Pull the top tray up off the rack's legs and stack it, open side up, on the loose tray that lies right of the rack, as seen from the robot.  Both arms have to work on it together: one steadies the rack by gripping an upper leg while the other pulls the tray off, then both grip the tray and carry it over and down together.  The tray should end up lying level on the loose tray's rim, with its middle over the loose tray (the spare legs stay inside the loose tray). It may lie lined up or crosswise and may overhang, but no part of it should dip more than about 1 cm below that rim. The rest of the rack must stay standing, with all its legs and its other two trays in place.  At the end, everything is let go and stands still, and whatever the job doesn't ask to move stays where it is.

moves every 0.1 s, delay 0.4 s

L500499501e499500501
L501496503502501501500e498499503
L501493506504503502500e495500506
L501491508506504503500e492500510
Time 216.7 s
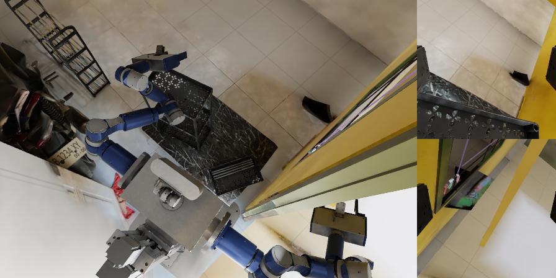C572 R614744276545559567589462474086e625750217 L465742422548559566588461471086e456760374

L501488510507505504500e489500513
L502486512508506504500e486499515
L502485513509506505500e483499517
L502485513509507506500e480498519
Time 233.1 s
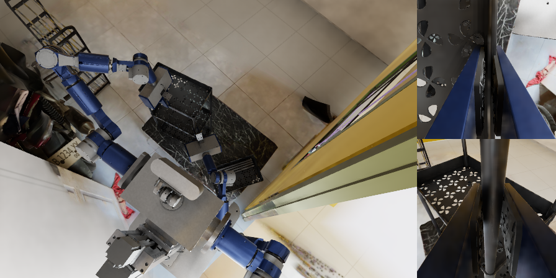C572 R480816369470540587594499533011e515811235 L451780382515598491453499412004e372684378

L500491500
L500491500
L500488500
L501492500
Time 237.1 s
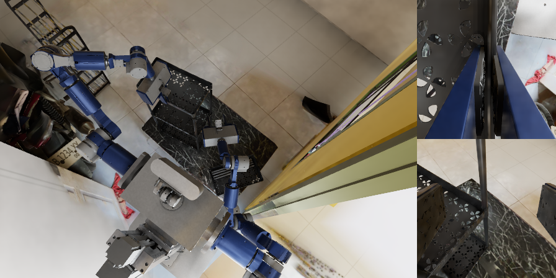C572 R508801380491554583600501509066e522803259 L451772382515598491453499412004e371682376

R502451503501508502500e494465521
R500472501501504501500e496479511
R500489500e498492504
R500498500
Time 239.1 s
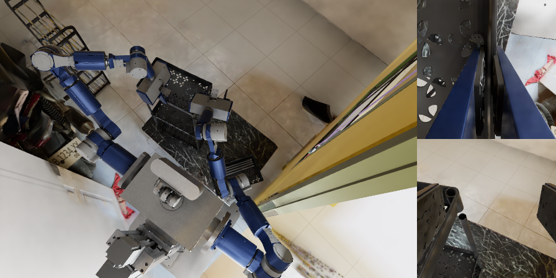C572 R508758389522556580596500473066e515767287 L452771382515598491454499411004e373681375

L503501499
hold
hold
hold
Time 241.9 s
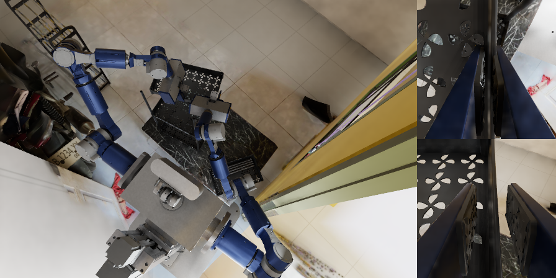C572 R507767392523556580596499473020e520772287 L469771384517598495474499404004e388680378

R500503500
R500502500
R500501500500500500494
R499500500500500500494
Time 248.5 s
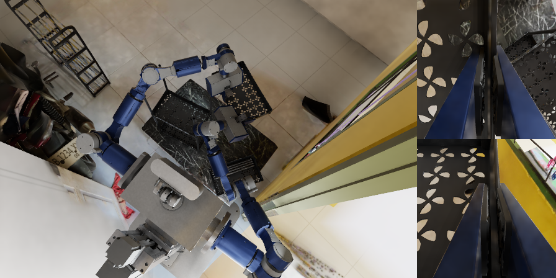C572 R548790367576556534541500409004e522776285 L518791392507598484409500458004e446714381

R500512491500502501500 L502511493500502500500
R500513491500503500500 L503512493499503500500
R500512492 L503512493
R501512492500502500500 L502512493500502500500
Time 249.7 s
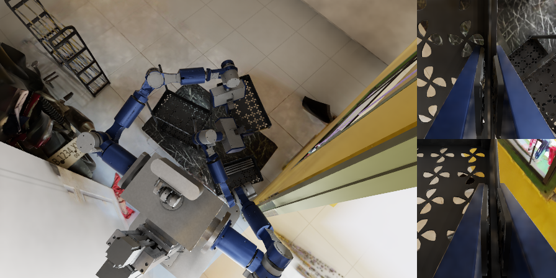C572 R549804357579556527533500405004e523785280 L521805385506598484406500467004e449720380

R501512491500501500500 L501511492499502500500
R500512492 L501511492
R500512492500502501500 L501511492
R500512491 L501512491
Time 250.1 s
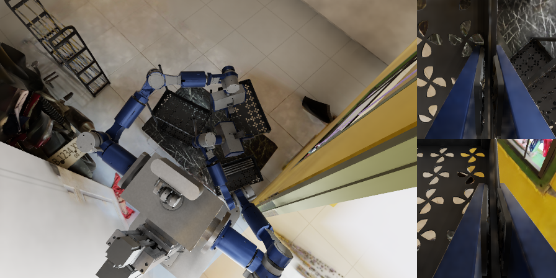C572 R549809354579556525531500405004e523788278 L522810382506598484405500469004e450721380

R499512491 L501512491500502500500
R500512492501501500500 L500511491
R500512492 L500511491
R500512491500501500500 L501512492
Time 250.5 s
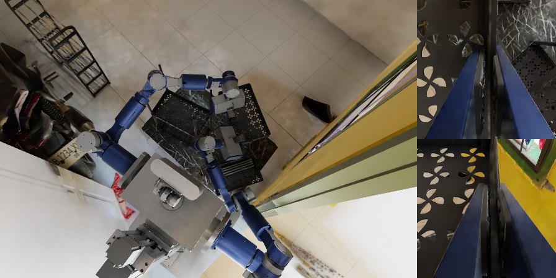C572 R549813350579556524530500404004e524791275 L522815379505598483405500470004e450723380

R500512491 L501512491
R500512491500502500500 L500511491500502500500
R500507495 L500506495
R499507495 L500507494
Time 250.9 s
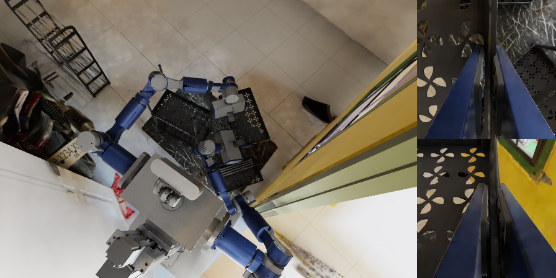C572 R549818347580556524528500404004e524794272 L522820376505598483404500471004e451724380

R499510493 L500510492
R500512491 L500512491
R500512491 L500511491
R500512491 L500511490
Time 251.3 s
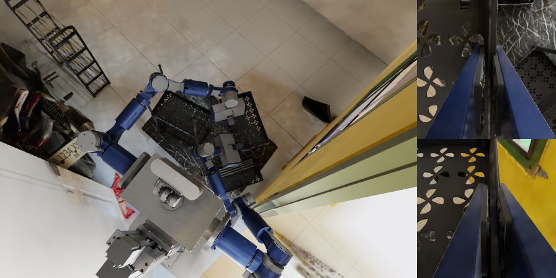C572 R548822344580556522527500404004e524796270 L523824373505598483404500473004e452726379

R500512492 L499512491
R500512492500501500500 L499512491500501500500
R499512491 L500511491
R499507494 L500507494
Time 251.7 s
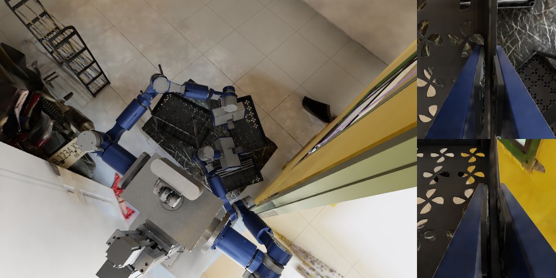C572 R548827340580556522527500404004e525799267 L523828370505598483404500473004e453727379

R500507495 L500507493
R500510493 L500510492
R500512491 L499512491
R499512491 L499511490
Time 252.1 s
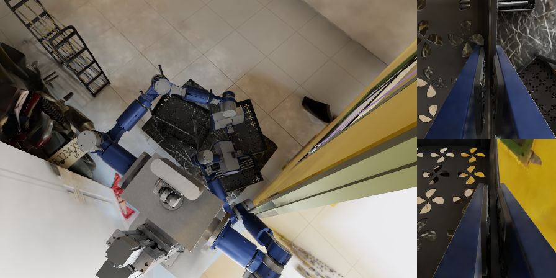C572 R548831337580556521526500403004e525801264 L523833367505598483404500473004e454729378

R499512491 L500511490499501500500
R500512491 L500512490
R500512492 L499511490
R500512492 L499511491
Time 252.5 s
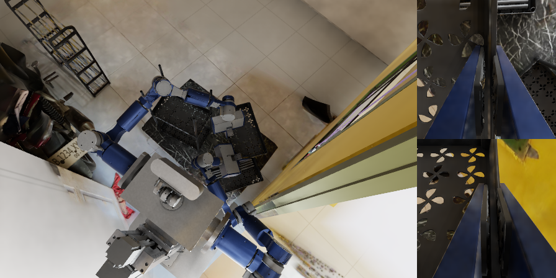C572 R548835334580556521526500403004e526803261 L522837364505598483404500473004e454730378

R499511491 L499511491
R499512491 L499511490
R500512491 L500511490
R500512491 L500512490
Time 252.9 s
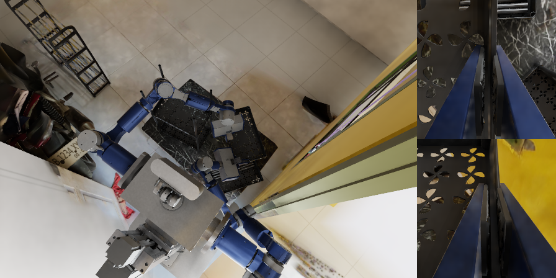C572 R548840331580555522526500403004e527806257 L522841360505598483404500473004e456733377

R500512491 L499512490
R499512492 L499511490
R499511492 L499511490
R500511491 L499511490
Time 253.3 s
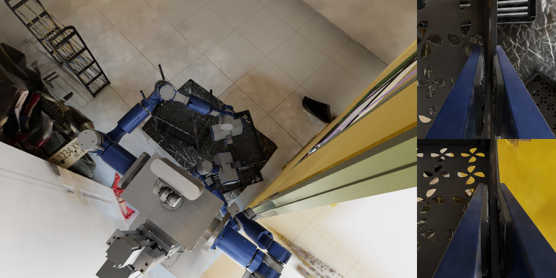C572 R547845327580555522526500403004e527808254 L522846356505598483404500473004e457735375

R500512491 L499511490
R500512491 L499511490
R500512492 L499511490
R500512492 L499511490
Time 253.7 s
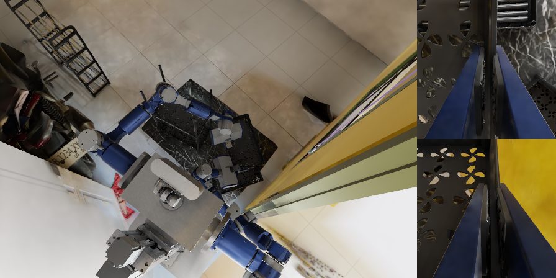C572 R547850323580555522526500403004e528810250 L522851353505598483404500473004e458737374

R499511491 L499511490
R499511491 L499511489
R500512491 L499511489
R500512491 L499512489
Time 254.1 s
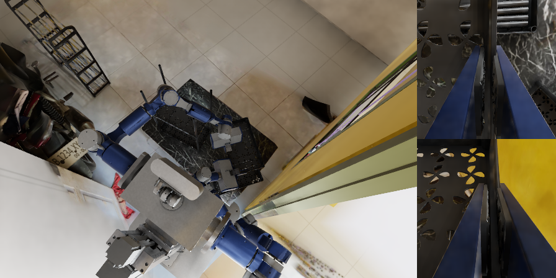C572 R547854320580555522526500403004e528811248 L522856350505598483404500473004e459739372

R500508494 L499508493
R500508495 L499507493500500500500
R500510493 L500510491
R500512491 L499511489
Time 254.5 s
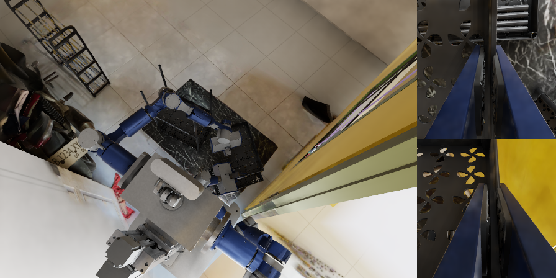C572 R547859316580556522526500403004e528812245 L521860346505598483404500473004e461742370

R500512491500499500500 L498511489
R500512492 L499511490500499500500
R500512492 L499512489
R499512492 L499512490
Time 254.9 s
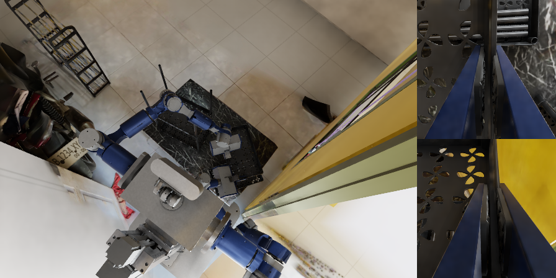C572 R546863313580556522526500403004e529813242 L521865342505598483404500473004e462744368

R500511491 L499511490
R500511492500499500500 L499511490
R500512492 L499511490
R500512492 L499512490
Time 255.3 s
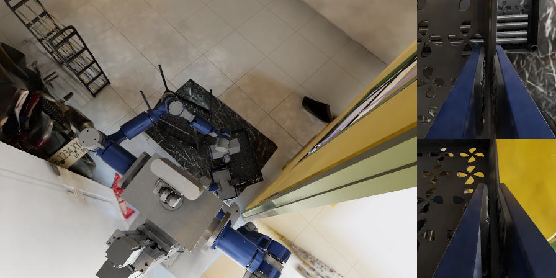C572 R546868310580556522527500404004e529814239 L520869339505599484404500472004e463747365

R500512492 L499512490499500500500
R500512492499499500500 L499512490
R500512492 L499511490500499500500
R500512492 L499511489
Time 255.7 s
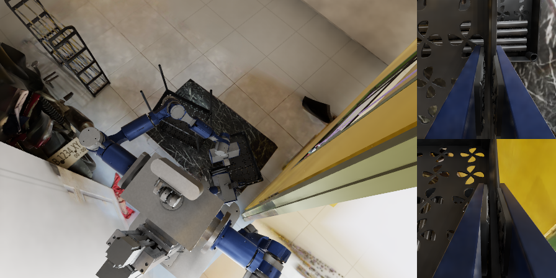C572 R546872307580556523527500404004e529815237 L520874336505599484404500472004e465750363

R500512492500499500500 L499512490
R500512492 L499512490
R500512493 L498512491
R500513493 L499512491
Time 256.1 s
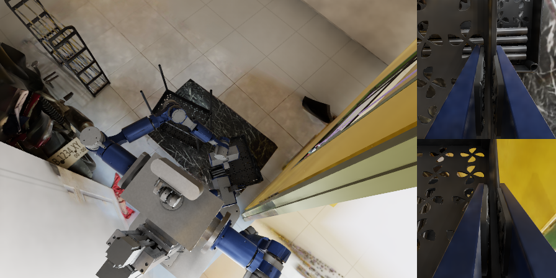C572 R546877304580556523528500404004e530815235 L520878332505598483404500471004e465754360

R500513493500499500500 L499513491499499500500
R500513493 L499513491
R500513493 L499512491
R500512493 L499512491
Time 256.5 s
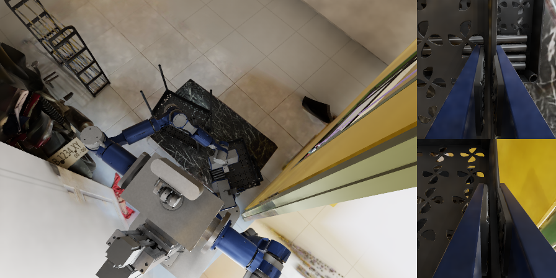C572 R546882300579556524529500404004e530816233 L519884329505598483405500470004e466758357

R500511494500499500500 L499512491
R500507496 L499507493
R500507497 L499506495
R500509498 L500508496
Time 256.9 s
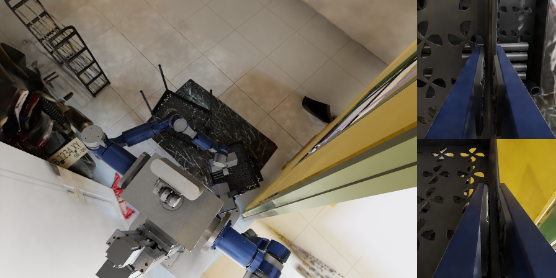C572 R546887298579556525530500405004e529816232 L519889326505598483405500469004e466762354

R500510498 L499510495500500500500
R500509498 L500509496
R501508498 L500508496
R501507498 L499507496
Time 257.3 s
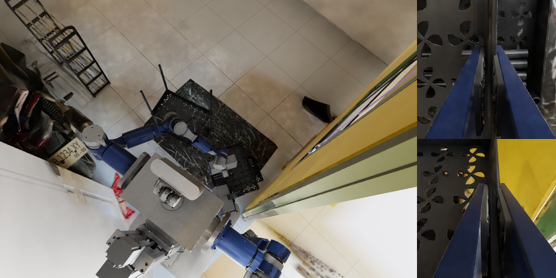C572 R545891296579555526531501405004e529816231 L519892324505598483405500469004e466766352

R500506498 L499506496
R500506499 L500505497
R500505499 L500505497
R500504499 L500505497
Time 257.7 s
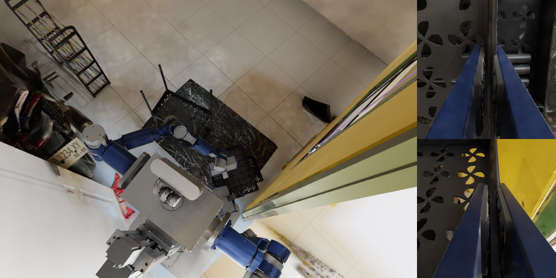C572 R545895295579556526531501405004e528815232 L519896323506598483405500469004e465770349

R500504499 L500504497
R500504499 L499503497
R500504499 L499503498
R500503500 L500503498500499500500
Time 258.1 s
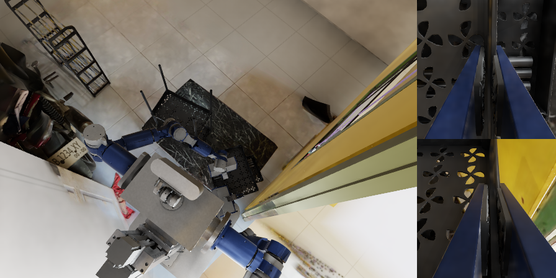C572 R546897294579555526531501405004e527815233 L519898323506598483405500469004e464772348

R500503500 L500503497
R500503499 L500502497
R501503499 L500502498
R501503500499499500500 L500503498
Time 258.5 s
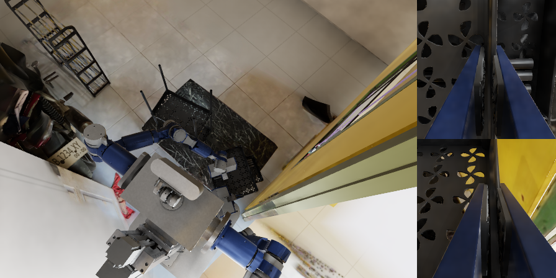C572 R545898294579555526531501405004e526815234 L519899322506598483405500469004e464774346

R500502500 L500503498
R500502499 L500502497
R500503499 L500502498
R500503500 L500502498
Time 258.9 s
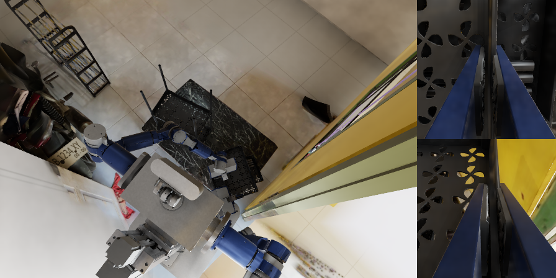C572 R545900294579556526531501405004e526815234 L519901322506598483405500468004e464775345

R500503500 L500502498
R500503499 L500502498
L500502497
L500501498
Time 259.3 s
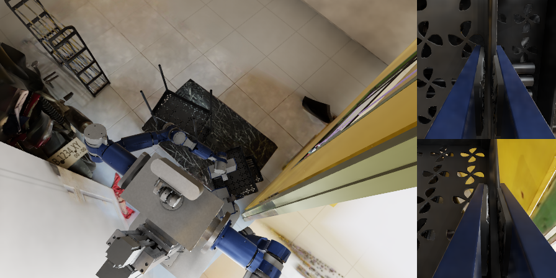C572 R546900294579556526531500405004e526814235 L519902322506598483405500468004e463776344

hold
hold
hold
hold
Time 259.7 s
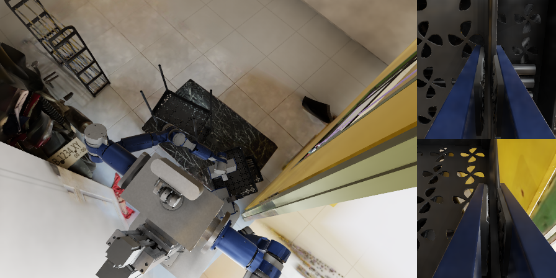C572 R546901293579556526531500405004e525814235 L519902321506598483405500468004e463777344

R500500500500500500521 L500500499500500500521
R500500500500500500521 L500500499500500500521
R500500500501500500508 L500500500500500500508
hold
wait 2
